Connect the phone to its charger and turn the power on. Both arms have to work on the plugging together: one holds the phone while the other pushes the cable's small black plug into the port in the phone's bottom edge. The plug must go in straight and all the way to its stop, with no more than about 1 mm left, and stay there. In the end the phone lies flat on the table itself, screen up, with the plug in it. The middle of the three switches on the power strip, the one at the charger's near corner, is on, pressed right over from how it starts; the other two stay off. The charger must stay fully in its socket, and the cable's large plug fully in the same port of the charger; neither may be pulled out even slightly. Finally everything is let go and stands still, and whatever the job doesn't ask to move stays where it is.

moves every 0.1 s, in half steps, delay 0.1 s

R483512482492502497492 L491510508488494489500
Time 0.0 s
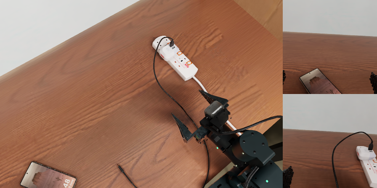C567 R531649308437508577576487564102 L440651241454512588588492547103

R465522467486502492492 L482518517479488477500
R460526460482510491487 L475516521474482471500
R473522473480524490491 L467488521480476473500
R481506478482532497487 L463480523482474474500
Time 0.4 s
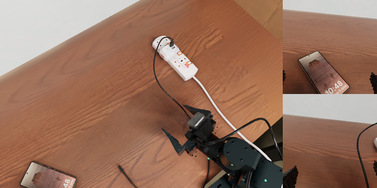C567 R521659297431525568566485573087 L439660243455537581584487553103

R480490483483534502490 L461482526483474472500
R474486481484534505486 L464490525480474470500
R467486478481530508491 L464492528480474470500
R459486475482528511487 L466490532481474471500
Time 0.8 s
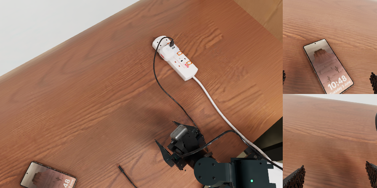C567 R516665290440539569569483570069 L434664246455560567575484565103

R453488470480526513490 L465490534480474473500
R449494465479524512486 L465490534480476473500
R445496459476522512491 L465492537482476474500
R441496456475520514488 L464490538482476474500
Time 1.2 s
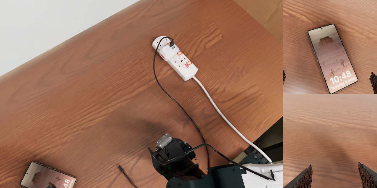C567 R510669284449550570573483566052 L431668250463579548564485575103

R437498454475518514491 L464494538480474473500
R435504454476516515490 L461498539480474473500
R436512452476514512494 L459498539482472474500
R441520451476512509500 L460506537483474472500
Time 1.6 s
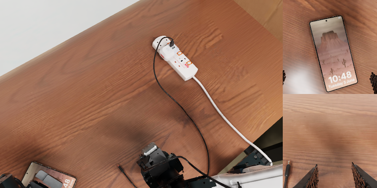C567 R502673277455558567577487563038 L428672253474592528554490584103

R441524451475512507500 L461514539481474471500
R456512465481508508500 L471506533492480481500
R458514466483508510500 L473510533493482482500
R461514469485506506500 L474508528493484482500
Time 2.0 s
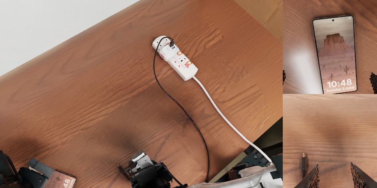C567 R496679271459566563579492560038 L424676257485598512544496590103

R458516466486506505500 L473514530492484481500
R467506473491504506500 L478508523497486488500
R469502477491504506500 L481504523497488490500
R471502479492504507500 L482502521497488490500
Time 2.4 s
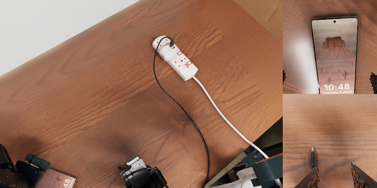C567 R494682269460569561580493560038 L423679258492600505540498592103

R470504480492504507500 L479504522497488490500
R473504480494502505500 L481506518496488492500
R470502480494502505500 L481504518498488493500
R470500480494502505500 L481504518498490493500
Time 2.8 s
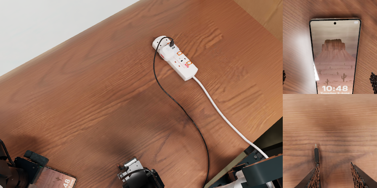C567 R492685267462571559580494559038 L422681260497600500537501593103

R470500480494502505500 L480504517499490492500
R475498484495502506500 L481502516499490494500
R478494486496502505500 L485498514502492497500
R481492488498502506500 L486496512503494500500
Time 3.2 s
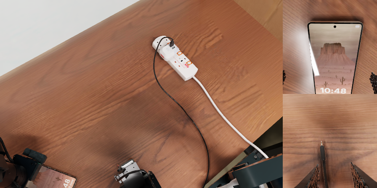C567 R491686266462573558581495559038 L421683261500600497535503594103

R480490490498502506500 L487494510504494501500
R482490491500502507500 L487494510504494501500
R482490491500502507500 L487494510503494500500
R488492493 L488496509
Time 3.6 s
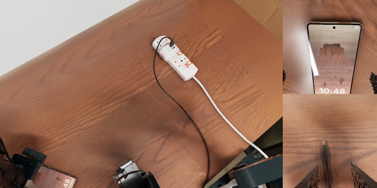C567 R490685265462573557581497559038 L420682262500600498534502594103

R491494498 L494500505
R494496501
R498498503
hold
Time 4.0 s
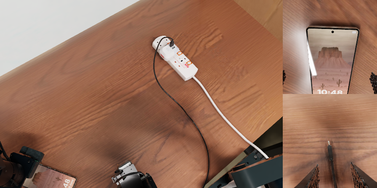C567 R489685264461572557581498558038 L419682262501600498532501595103

hold
hold
hold
hold
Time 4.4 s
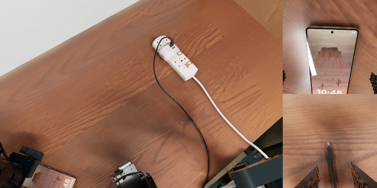C567 R489685264461572558581498558038 L419682262501600498532501595103

L518518496
L533532492
L542538487498502499500
L545534486
L539526494
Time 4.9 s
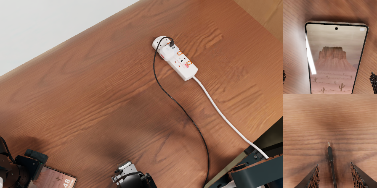C567 R488685264461572558581498558038 L422688260502600497531503595103

L534522495
L529514494
L522510497
L520510497
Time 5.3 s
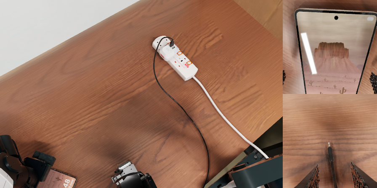C567 R488685264461572558581498558038 L425692260502600497531503595103

L516512499503504502500
L517510498
L517512498
L517516498
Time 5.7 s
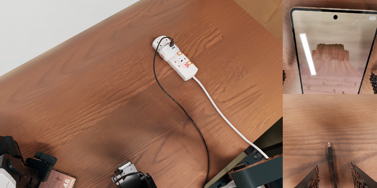C567 R488685264461572558581498558038 L425693260501600498531502595103

L516514495
L518512493
L518510493
L516508495
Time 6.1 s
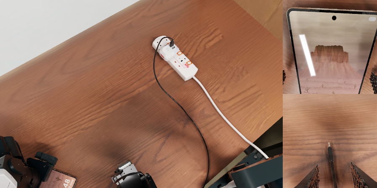C567 R488685264461572558581498558038 L425694260501600498531501595103

L516508495
L516508495
L514504495
L506500499
hold
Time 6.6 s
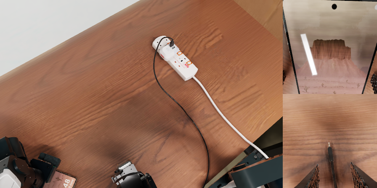C567 R488685264461572558581498558038 L427696259502600497533502594103

L499496502
L499496502
L500496500
L499494502
L499494502
L499494502
L499494502
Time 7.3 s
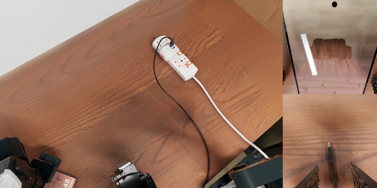C567 R488685264461572558581498558038 L427695259501600497533502594103

L499496502
hold
hold
hold
L500500500500500500460
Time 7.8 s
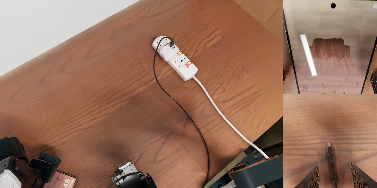C567 R488685264461572558581498558038 L427695260501600498533502594103

L500500500500500500460
L500500500500500500480
L500500500500500500485
L500500500500500500485
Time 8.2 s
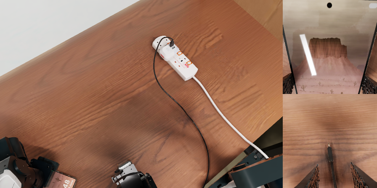C567 R488685264461572558581498558038 L427695260501600498533501594078

L500500500500500500485
L500500500500468500490
L500500500500436500490
L500500500500410500490
L500500500500396500490
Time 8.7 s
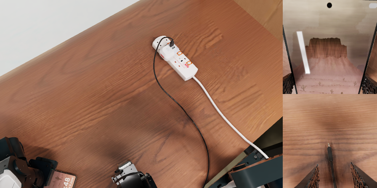C567 R488685264461572558581498558038 L427695260502600498512502599078

L498500499500390500490
L498500499500386500490
L498500499500394500490
L497500498499402502490
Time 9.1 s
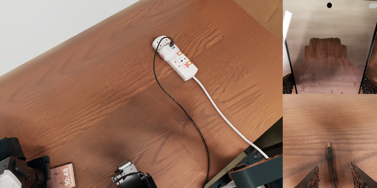C567 R488685264461572558581498558038 L428695260502600499456502590078

L497502498499424502490
L497500498499442502490
L495502496499464502490
L495502496499478502490
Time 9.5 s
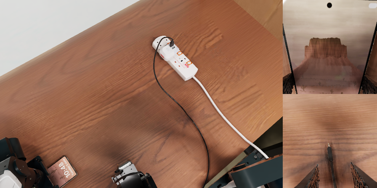C567 R488685264461572558581498558038 L428695260502600499434503575078

L495500496499488502526
L495502496499492502526
L495502496499496502517
L495500496
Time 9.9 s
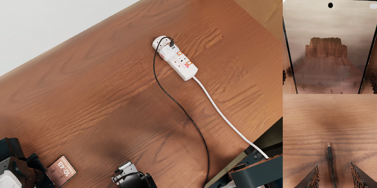C567 R488685264461572558581498558038 L428695260502600499431503573102

L495500496
L497502498
L497470498
L498440499
L495444504
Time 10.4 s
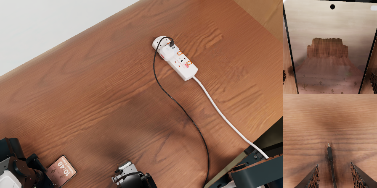C567 R488685264461572558581498558038 L429693258504600496431506572102

L486460519508500506500
L490482513505544504500
L494492508502590501500
L494492508502628501500
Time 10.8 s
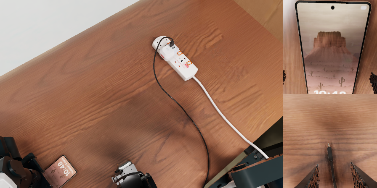C567 R488685264461572558581498558038 L428688259502600499441502581102

L494492508502648501500
L494492508502658501500
L493492510502662501500
L493492510502664501500
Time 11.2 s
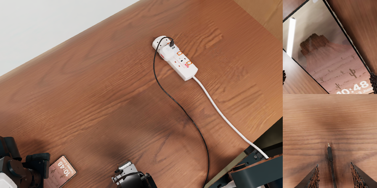C567 R488685264461572558581498558038 L428688259501600498517501598102

L492492511502666501500
L492492511502666501500
L492492511502666501500
L494492511502666501500
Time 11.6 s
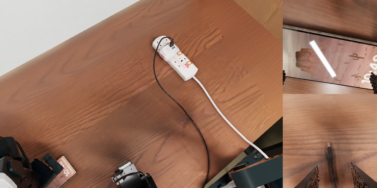C567 R488685264461572558581498558038 L428688258501600498575500566102

L496492512500668500500
L496492512500668500500
L496492512501668498500
L496492512503668500500
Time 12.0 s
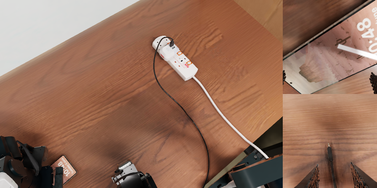C567 R488685264461572558581498558038 L428688258500600498599499483102

L498492513503668500500
L500496513516622492500
L502498511527576480500
L507500510535540469500
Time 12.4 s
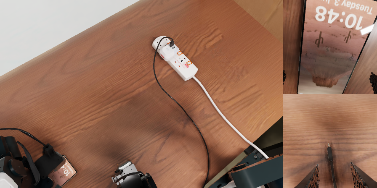C567 R488685264461572558581498558038 L427688259502600501576499435102

L511502506539522461500
L519504512541516458500
L524500515542512457500
L522498517543510455500
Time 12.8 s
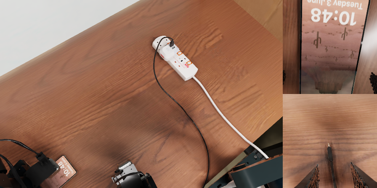C567 R488685264461572558581498558038 L427689258518597517572498431102

L522500517546510455500
L524504515546508455500
L526510512543508452500
R492516507500492500500 L526514512538508456500
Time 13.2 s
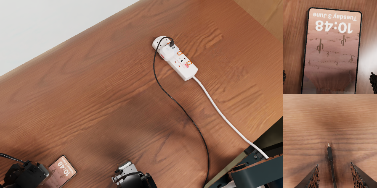C567 R488685264461572558581498558038 L427689259535587534571499430102

R488530513500488500500 L523514512535508463500
R494540518502484494500 L520510513529506471500
R500540520504484488500 L517508510523504475500
R502534514504486488500 L511512508519504482500
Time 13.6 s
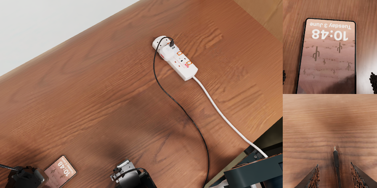C567 R486690266455571554578501563038 L429690260546577543570498428102

R502528507502490491500 L510518507515502484500
R504526505502492491500 L509520504512502487500
R502524504502494494500 L510520503511500486500
R502520504 L509518502508500486500
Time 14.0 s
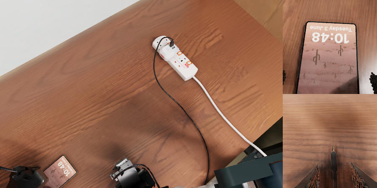C567 R485693267454571553575499566038 L429692260548575545569500428102

R503520502 L507520500507500488500
R502520504 L506522502507500488500
R502518504 L506520502508500489500
R505512504 L507516500507500488500
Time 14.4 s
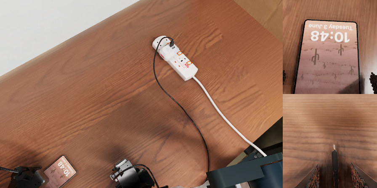C567 R485695267453571553575499567038 L429694260548575545569499428102

R508512503 L507512500506500489500
R509512504 L507510500506500489500
R508512503 L507510500506500489500
R509512504 L507510500506500489500
R508512503 L506508502506500492500
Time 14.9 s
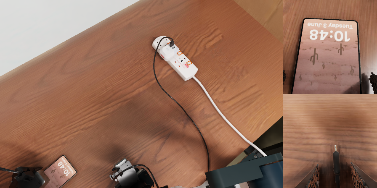C567 R485695267453571553575500567038 L430695260550573546569498428102

R508512503 L503502502506500495500
R508512503
R508512503
R508512503
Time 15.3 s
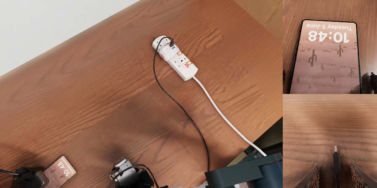C567 R485695267453570553575500566038 L430695260552571548569498428102

R509512502
R509512502
R509512502
R509512502499500494462 L500502500497500500460
R509510502499500494462 L500500500497500500460
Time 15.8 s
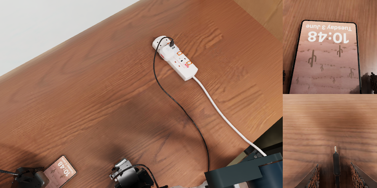C567 R484695267453570553575500566014 L430695260552571548569498428082

R509508502499500494487 L500500500497500500480
R509508502498500496495 L500502500499500502485
R508508499498500496495 L497500500499500502485
R510508500499500494495 L501500498497500500485
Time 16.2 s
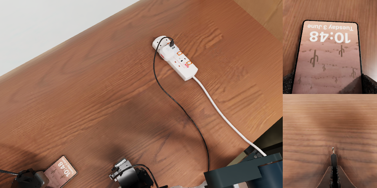C567 R484695267453570554575499566006 L430695260552571548569498428078

R510508500
R508508499
R507508500
R507508500
R507508500
R507508500
R507508500
R507508500
R507508500
R507508500
R507508500
R507508500
R507508500
R506488502499492494495 L497494500
R505470504499484494495 L497486500
R500454513504472495495 L499478502
R488440513506460499495 L500468503
R474426515509450502495 L501460506502502501490
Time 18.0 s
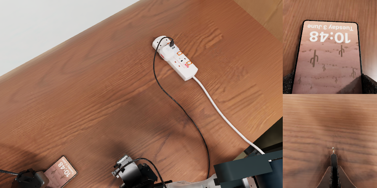C567 R489693271454575549566492575006 L431694259552572546570495428078

R460416513512444504495 L502452511
R459412512514440505495 L503442520508504503490
R462414511515438504495 L504432525510504503490
R463420513520440507495 L506424532513504500490
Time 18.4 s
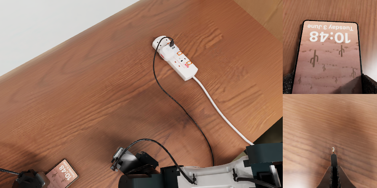C567 R487687275447575539548488587006 L432692258553574541568491428078

R463428513524440508495 L508424536514504498490
R466440512530442507495 L513426537512504497490
R466442512534444508495 L515426536512504497490
R465442514536446509495 L517426538511504496490
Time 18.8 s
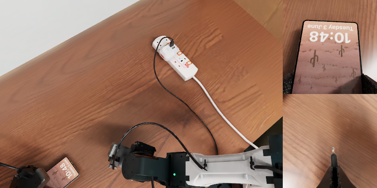C567 R485683279440574531520476595006 L435685260556574537566487426078

R467442518536448512495 L517428538510504493490
R467440518538448513495 L517434538509504492490
R470442517538448513495 L517440538507504490490
R468442516541450515495 L518446536506504489490
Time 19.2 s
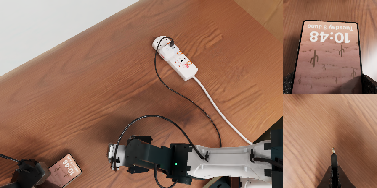C567 R484682284433570527498462593006 L438679262559574533564482425078

R468444516543452519495 L521454535504502488490
R469448515545454521495 L522466531501502486490
R473458513545454521495 L523474529498502483490
R476466512546456519495 L521480528496502482490
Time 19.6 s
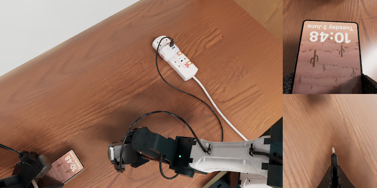C567 R481678287424560525485446583006 L440676264562573528561476425078

R479470512546456519495 L520482527498500483490
R477468511546458519495 L520482527498500483490
R474468508546458519495 L520480527496500482490
R465468494545458521495 L520482527496500482490
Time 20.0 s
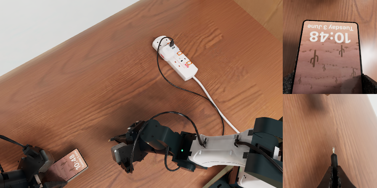C567 R480678291416550520474430566006 L443676265567571521558467426078

R459468485541462523495 L517482528498500483490
R464468481533470519495 L514482525501498486490
R469468482527478517495 L512482524504498488490
R470464483521482518495 L512482521504498488490
